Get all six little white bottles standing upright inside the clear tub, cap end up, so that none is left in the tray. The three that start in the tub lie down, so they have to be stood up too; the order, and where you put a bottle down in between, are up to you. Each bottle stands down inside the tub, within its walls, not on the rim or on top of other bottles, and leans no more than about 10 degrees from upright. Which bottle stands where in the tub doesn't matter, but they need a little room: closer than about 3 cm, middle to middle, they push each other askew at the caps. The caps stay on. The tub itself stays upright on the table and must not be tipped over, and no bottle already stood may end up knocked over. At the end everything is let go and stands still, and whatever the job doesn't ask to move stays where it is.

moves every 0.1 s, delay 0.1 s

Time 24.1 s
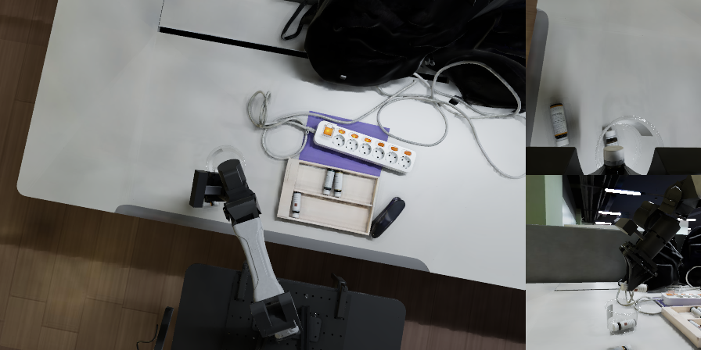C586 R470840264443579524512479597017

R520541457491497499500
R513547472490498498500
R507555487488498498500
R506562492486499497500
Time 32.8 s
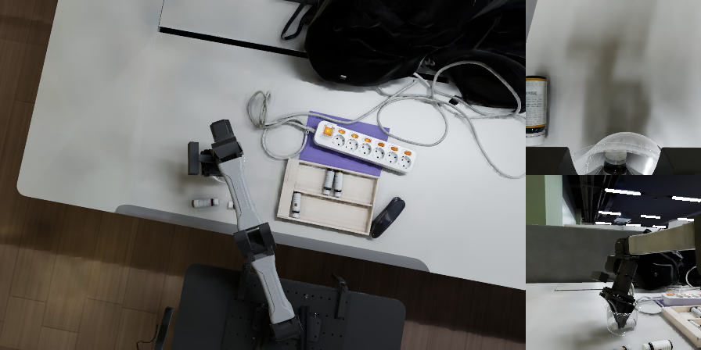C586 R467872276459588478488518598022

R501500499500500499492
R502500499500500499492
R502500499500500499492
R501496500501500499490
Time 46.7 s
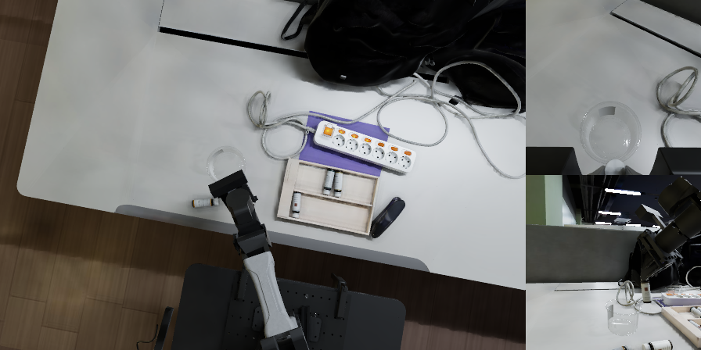C586 R478831265463563569587496550019

hold
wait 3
R497501506502499501500
R494501512504499502500
R486503525508497505500
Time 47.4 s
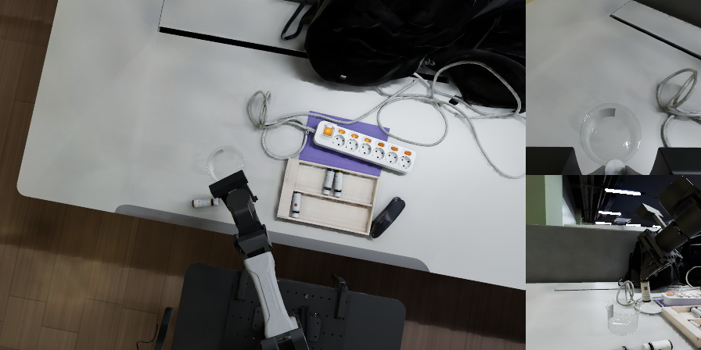C586 R478830266462560571586496550019

R481508534509496506500
R478521537508495506500
R477529536507494506500
R481538528502495504500
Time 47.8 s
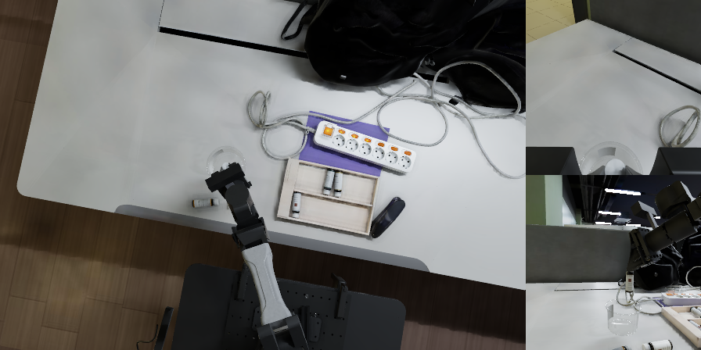C586 R471828280454541579585494553019

R486549519497496501500
R490557512493497499500
R493559509492498499500
R495555506492499499500
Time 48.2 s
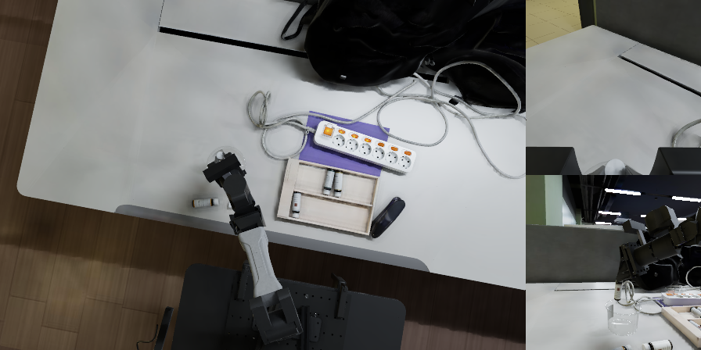C586 R467840285451541577583495556019

R496552504492499498500
R497544503493499499500
R498537503495500499500
R498528502496500499500
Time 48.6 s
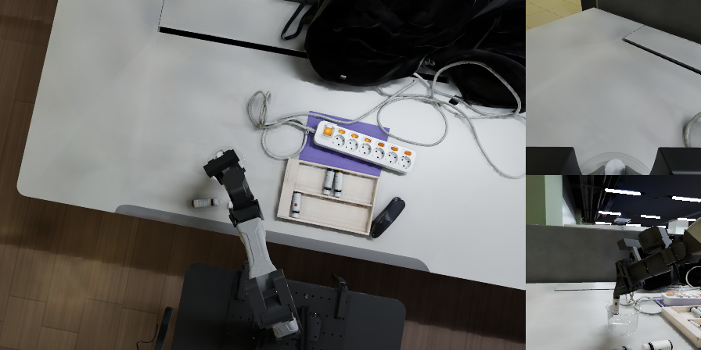C586 R466851286451545574582497557019

R499523501496500499500
R499520500497500499500
R499518500497500499500
R499517500497500499500
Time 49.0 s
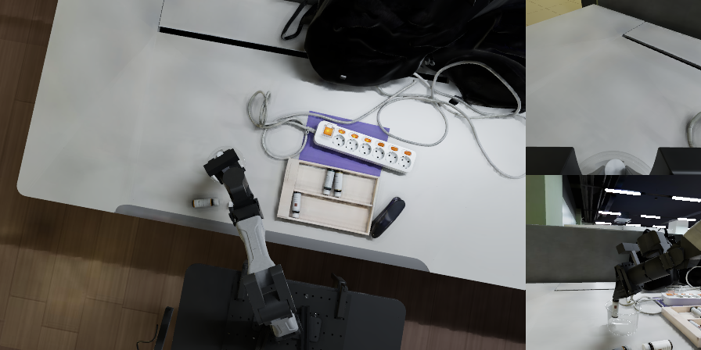C586 R466853287451546574582497557019

R499517500497500499500
R499517500497500499500
R499517499497500499500
R499515499497500499500
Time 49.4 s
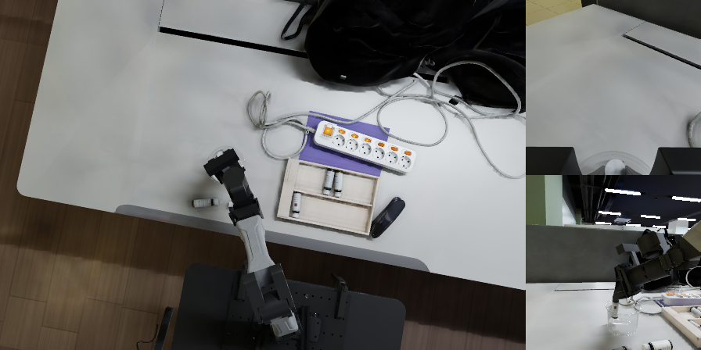C586 R466855287451547573582498557019

R499507500
hold
hold
R499499501
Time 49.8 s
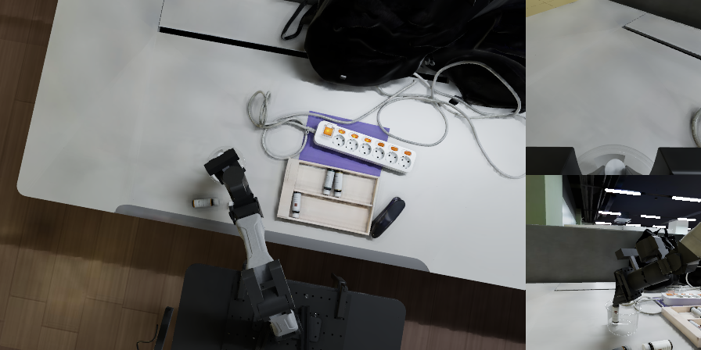C586 R466857286451548573582498557019

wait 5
R499498501
R499498501
R499498501500500501518
R499498501500500501518
R499498501500500500512
R499498501
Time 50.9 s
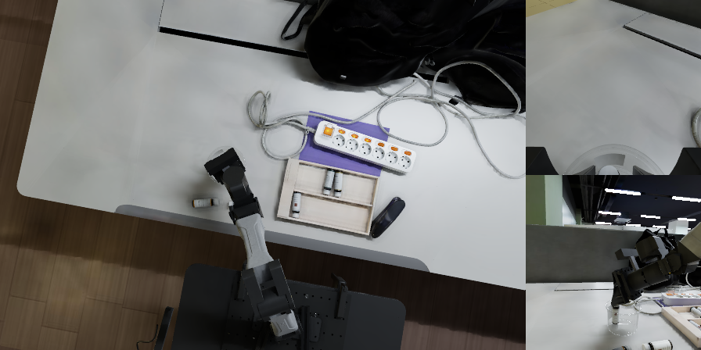C586 R466857286451548573583498556038

R499498501
hold
hold
R500496501501500500500
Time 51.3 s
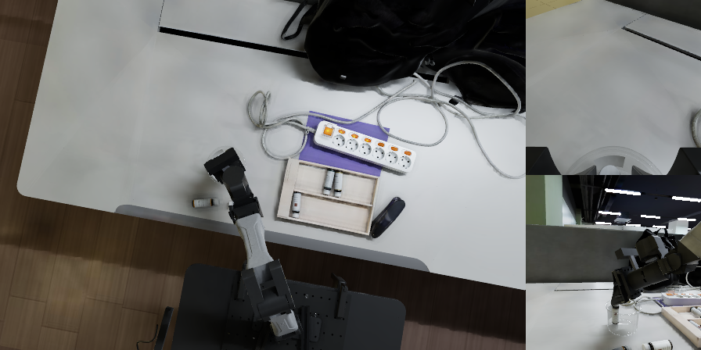C586 R466857287451548573583498556037

R500492501502500501500
R500476502505500502500
R499460503508500503500
R498448501508499500500
R496438499508498497500
R495448494503496487500
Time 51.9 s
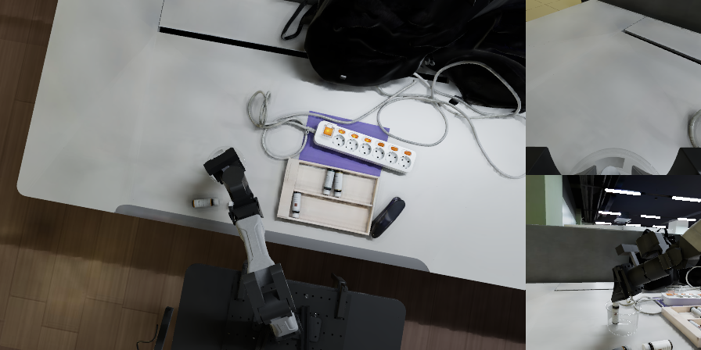C586 R466851286451549573582498557037

R493464488498494479500
R494477479494490471500
R498482474492487467500
R504488473491484465500
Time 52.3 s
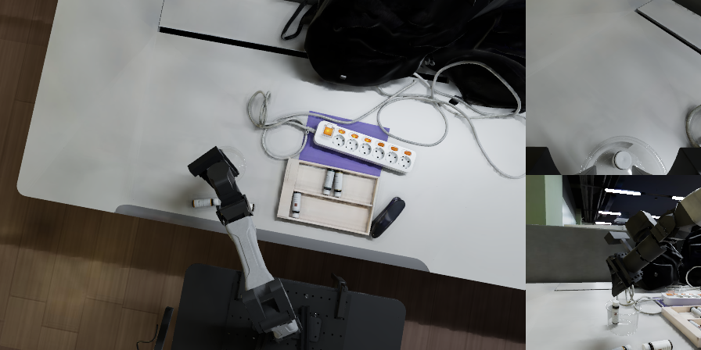C586 R464846277461572558574488566037

R508495474490482464500
R511515474485480464500
R513532472481479463500
R515535471478478464500
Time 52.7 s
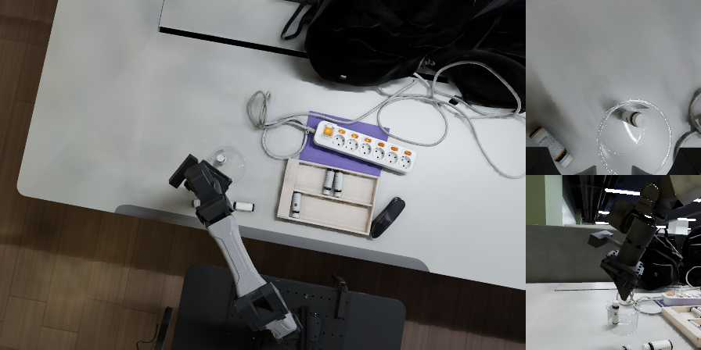C586 R467848265483592534553480582037

R516529471478476465500
R515517476480475469500
R514510479480475472500
R511505487485479478500
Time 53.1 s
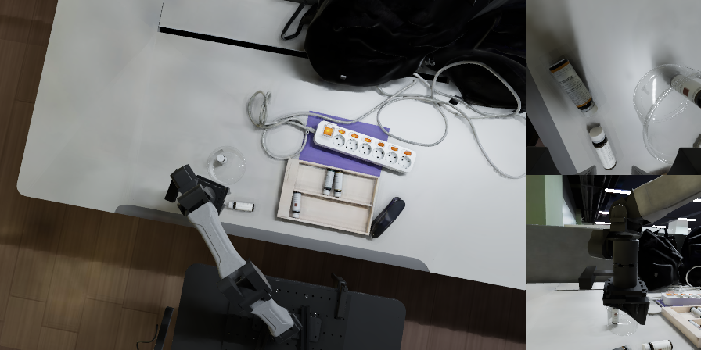C586 R472856253511599507530491595037

R508503493489483484500
R504501499495489491500
R502499502499493496500
R501499502500495498500
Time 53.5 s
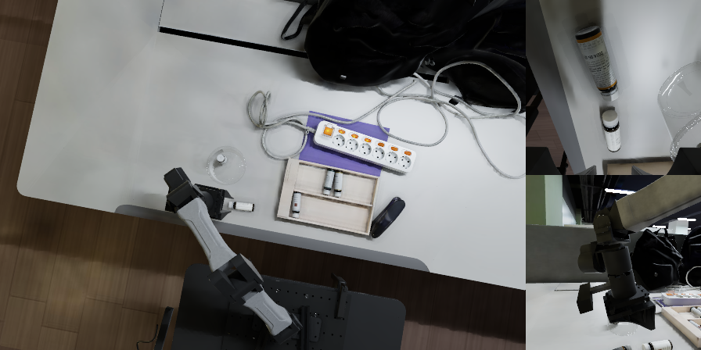C586 R474857250526596497515499599037

R501499501500496499500
R500500501500496499500
R500500500499497499500
hold
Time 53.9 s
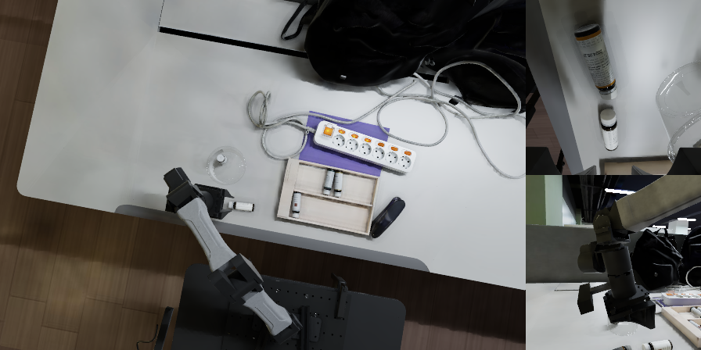C586 R474857250527596498513499599037

hold
hold
hold
hold
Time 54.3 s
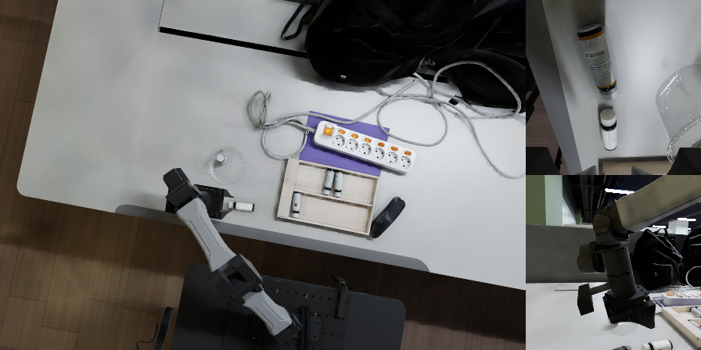C586 R474857251527596498511499599037

hold
R498506499499499501500
R497512499499499502500
R495525498497498503500
R494537495494498503500
R496542492492498501500
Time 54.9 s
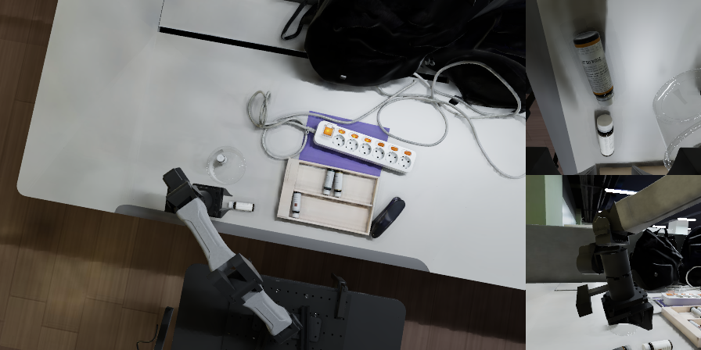C586 R473859252526597499510498600037

R498542491491499500500
R500534491493500500500
R500527493495500500500
R500519494496500500500
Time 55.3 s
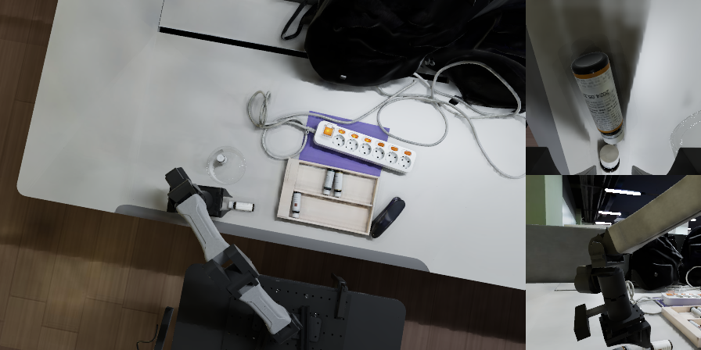C586 R473871251527596494508504600037

R500515494496500500500
R500512495497501501500
R499509496
R499507496
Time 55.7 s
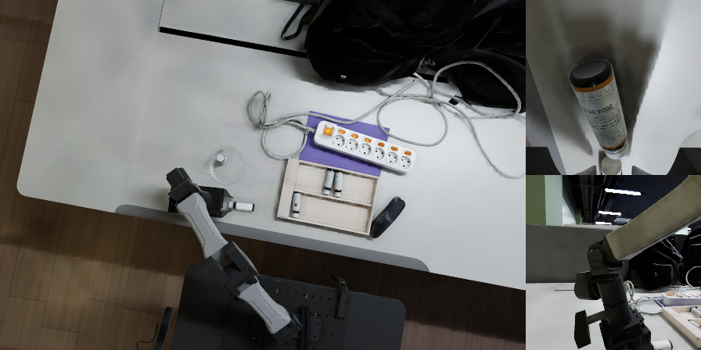C586 R473873250528596492508505600037

R499507496
R499507496
R499507496
R501506495
R501505496
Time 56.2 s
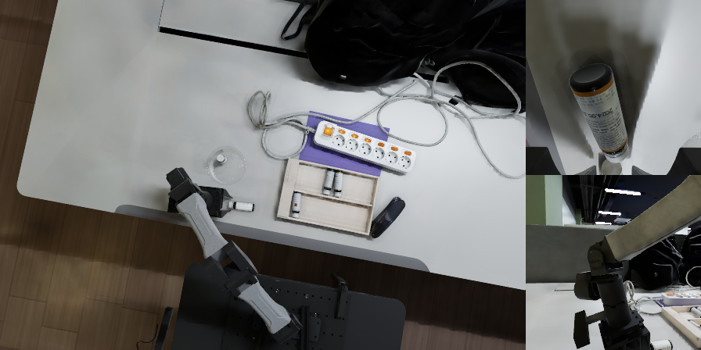C586 R472874250526596492508506599037

R501503498
R501502499
hold
hold
